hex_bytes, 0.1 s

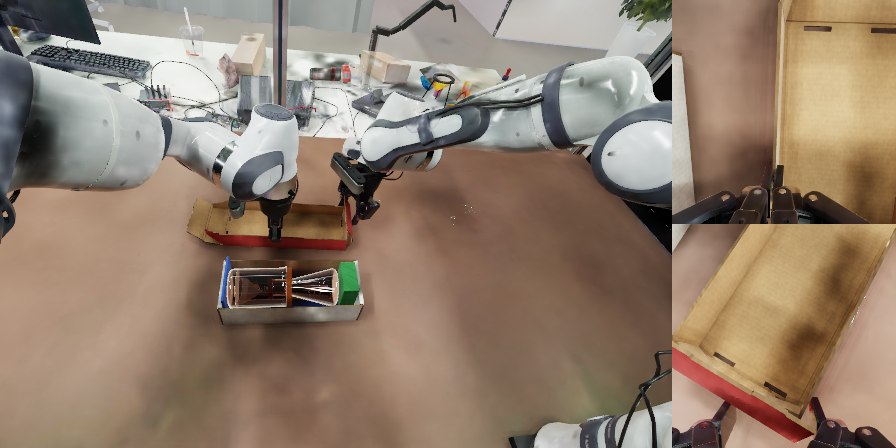R 121 680 610, -24 96 -15, -53 0 85, 62. L -65 674 505, 0 100 -2, -8 2 100, 4. Camera 717, 10 76 64, 99 -13 0

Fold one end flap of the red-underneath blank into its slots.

8137FB7F48237CC8C5499800800800800800800FFF
